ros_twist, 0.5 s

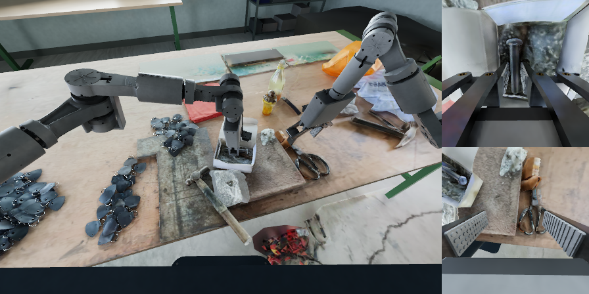R 482 -266 154, 16 7 -98, 38 -93 0, 81. L 512 -58 61, 19 -11 -98, -96 17 -20, 19. Base. Head 0 50. Camera 61 0 621, 64 0 -77, -1 -100 0

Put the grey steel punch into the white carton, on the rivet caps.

right_twist: {linear: {x: 0.000, y: 0.000, z: 0.000}, angular: {x: 0.00, y: 0.00, z: 0.00}}
right_gripper: {position: 0.081}
left_twist: {linear: {x: 0.003, y: 0.001, z: -0.012}, angular: {x: 0.00, y: 0.00, z: 0.01}}
left_gripper: {position: 0.000}
cmd_vel: {linear: {x: 0.000, y: 0.000}, angular: {z: 0.000}}
head: {pan: 0.00, tilt: 0.00}
